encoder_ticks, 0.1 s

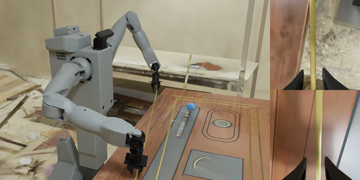R joints -80 -71 91 72 -11 14 85, 573 -555 24, -12 20 -97, 97 23 -7, 27. L joints -9 132 -44 -119 48 -11 25, 315 515 26, 14 -27 -95, -97 -23 -8, 28. Torso joints -320. Base. Camera 1018 -1637 869, -36 87 -34, 92 38 0
1141,1235,3088,2870,1927,2204,3013,27,1944,3551,1544,689,2589,1917,2333,28,-320,0,0,2048

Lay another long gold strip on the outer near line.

1145,1235,3090,2870,1927,2206,3009,28,1936,3545,1550,693,2590,1920,2335,28,-320,0,0,2048
